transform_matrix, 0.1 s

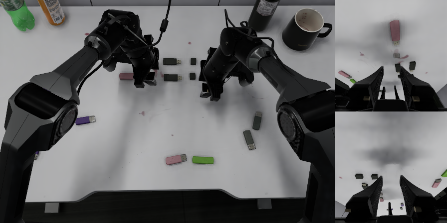R 393 -118 46, -3 22 -97, -100 1 4, 42. L 423 23 56, -4 -29 -95, 99 -15 1, 41. Camera 0 -1 852, 37 -2 -93, 0 -100 2
right matrix: -0.019 -0.999 -0.034 0.393 -0.975 0.011 0.222 -0.118 -0.221 0.037 -0.975 0.046; gripper: 0.042
left matrix: 0.147 0.988 -0.038 0.423 0.944 -0.151 -0.295 0.023 -0.297 0.008 -0.955 0.056; gripper: 0.041

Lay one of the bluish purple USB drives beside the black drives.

right matrix: -0.010 -1.000 -0.001 0.395 -0.966 0.009 0.257 -0.113 -0.257 0.003 -0.966 0.056
left matrix: 0.347 0.935 -0.075 0.404 0.907 -0.355 -0.225 0.058 -0.237 0.010 -0.971 0.059; gripper: 0.042
